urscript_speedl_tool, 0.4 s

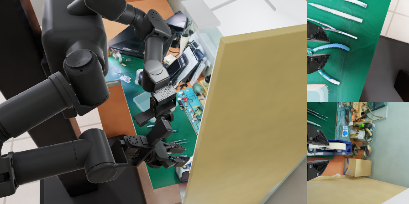R 102 779 433, 74 60 29, 36 0 -93, 33. L 34 948 644, 0 100 0, -56 0 83, 26. Camera 988, 0 75 66, 100 1 0

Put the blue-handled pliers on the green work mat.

speedl(in_tool([0.000, 0.000, 0.000, 0.00, 0.00, 0.00]), a=5) # right
rq_move(179) # right
speedl(in_tool([-0.095, -0.060, -0.183, -0.01, 0.00, 0.56]), a=5) # left
rq_move(105) # left
